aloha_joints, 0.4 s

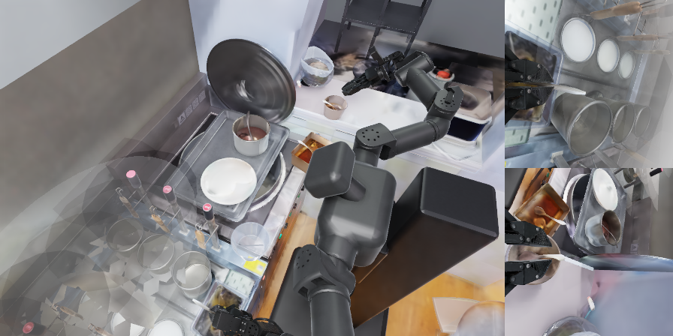R joints -87 -139 86 -86 -58 14 78, 160 -690 314, 72 29 -63, 34 -94 -5, 22. L joints -36 118 -103 -148 83 -29 24, 277 376 107, 76 -3 -65, 15 -97 21, 8. Camera 68 511 1187, 26 -55 -80, -90 -43 0
[-0.625, 2.068, -1.794, -2.578, 1.456, -0.498, 0.419, 0.07, -1.526, -2.421, 1.492, -1.495, -1.015, 0.247, 1.364, 0.20]

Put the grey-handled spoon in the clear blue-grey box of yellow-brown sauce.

[-0.641, 1.941, -1.789, -2.464, 1.455, -0.498, 0.447, 0.00, -1.526, -2.421, 1.492, -1.495, -1.015, 0.247, 1.364, 0.21]
